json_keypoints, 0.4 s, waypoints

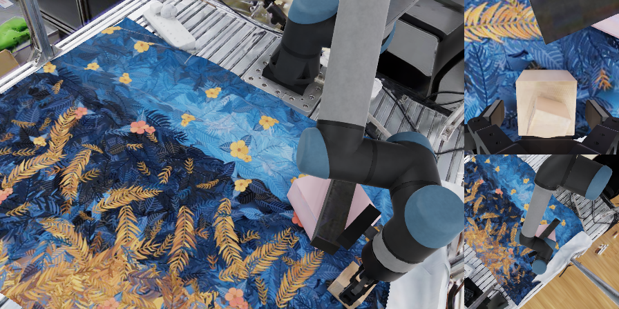R 519 381 59, 0 0 -100, -97 26 0, 85. Camera 913 215 776, -57 -22 -79, -51 85 13
{"arm": {"points": [519.2, 380.1, 179.5, 569.5, 366.9, 59.3, 468.4, 394.1, 59.6]}}

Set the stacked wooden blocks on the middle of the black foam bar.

{"arm": {"points": [518.4, 380.1, 164.1, 566.3, 367.4, 43.8, 469.2, 393.5, 44.4]}}
